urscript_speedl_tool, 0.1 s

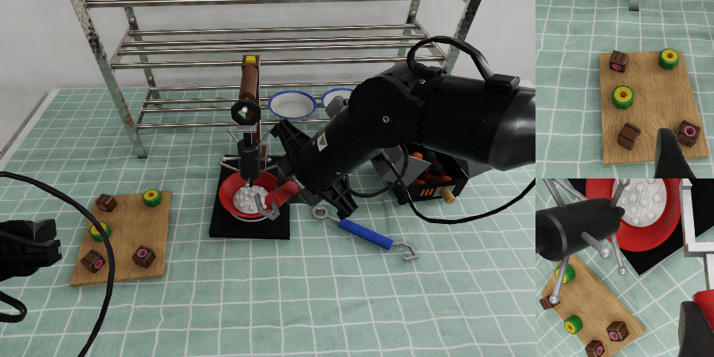R 29 353 316, -37 87 31, 62 48 -62, 20. L -270 314 220, -3 61 79, 100 1 3, 31. Camera 528, 0 72 69, 100 1 0

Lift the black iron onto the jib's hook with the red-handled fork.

speedl(in_tool([0.007, -0.006, -0.005, 0.02, -0.09, 0.28]), a=5) # right
rq_move(255) # right
speedl(in_tool([0.000, 0.000, 0.000, 0.00, 0.00, 0.00]), a=5) # left
rq_move(176) # left
